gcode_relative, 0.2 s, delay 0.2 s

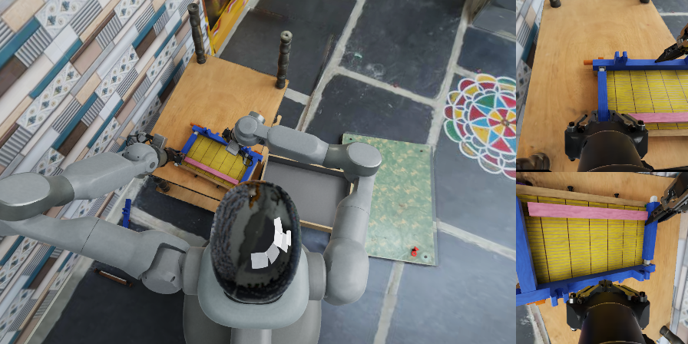R 512 157 414, 29 34 -90, 32 85 42, 0. L 448 330 397, 47 -18 -86, -35 -94 0, 20. Camera -41 0 1533, 36 2 -93, 9 -100 2

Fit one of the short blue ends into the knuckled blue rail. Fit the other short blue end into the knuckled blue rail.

T2 G91 G1 X2.4 Y-1.3 Z-0.8 A0.0 B0.0 C0.0 S0.0
